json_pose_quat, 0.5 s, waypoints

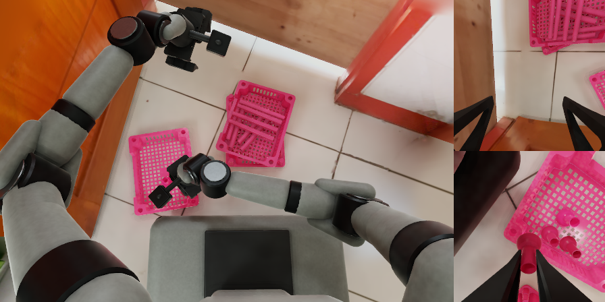R 280 154 100, -14 15 -98, 75 66 -1, 18. L 580 107 310, 25 -34 -91, -86 34 -37, 89. Camera 121 57 942, 30 -2 -95, -1 -100 1
{"right": {"position": [0.280, 0.154, 0.100], "rotation": [0.097, -0.413, -0.905, -0.037], "gripper": 0.018}, "left": {"position": [0.580, 0.107, 0.310], "rotation": [0.015, -0.531, 0.819, -0.217], "gripper": 0.089}}

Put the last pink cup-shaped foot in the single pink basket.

{"right": {"position": [0.277, 0.196, 0.071], "rotation": [0.102, -0.414, -0.903, -0.043], "gripper": 0.000}, "left": {"gripper": 0.090}}
